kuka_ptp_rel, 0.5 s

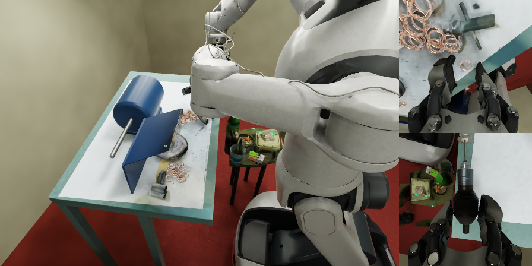R joints 53 -45 -94 -83 -72 -42 -52, 358 -384 65, -13 48 -87, 97 26 0, 44. L joints -3 -107 16 -61 -15 36 -69, 342 -149 13, 0 0 -100, -64 -77 0, 32. Camera 186 579 626, 18 -71 -68, -97 -25 0

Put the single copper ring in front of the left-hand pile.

R: GRIP(0.0)
L: PTP_REL {A1 -0.22, A2 0.14, A3 -0.18, A4 -0.21, A5 -0.12, A6 0.20, A7 -0.16}
L: GRIP(0.0)
